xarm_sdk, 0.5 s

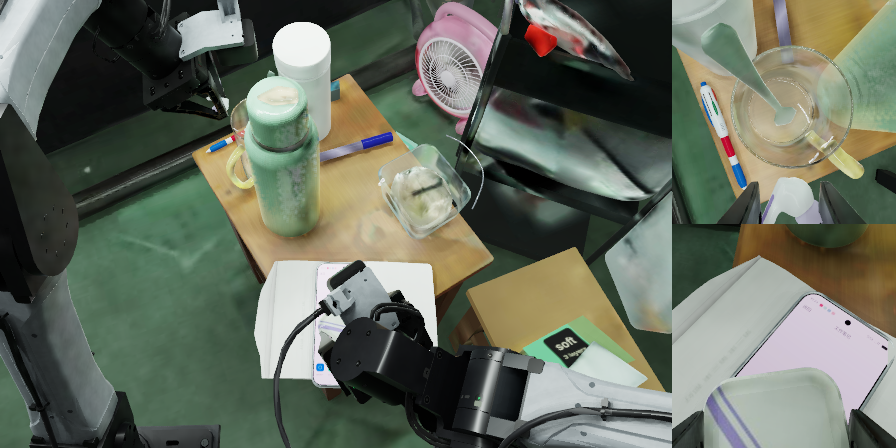R 145 -31 60, 56 42 -71, 59 -81 -1, 64. L 395 121 159, 0 -44 -90, -98 -16 8, 27. Camera -24 -24 718, 41 1 -91, -2 -100 -2
right.set_servo_cartesian([144.6, -31.0, 60.4, -179.5, -44.8, 36.0])
right.set_gripper_position(551)
left.set_servo_cartesian([394.9, 120.6, 158.7, 174.8, -25.3, -78.3])
left.set_gripper_position(235)

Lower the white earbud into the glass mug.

right.set_servo_cartesian([148.5, -27.1, 45.5, -179.3, -45.0, 35.8])
right.set_gripper_position(524)
left.set_servo_cartesian([394.8, 120.6, 158.6, 174.8, -25.3, -78.2])
left.set_gripper_position(210)
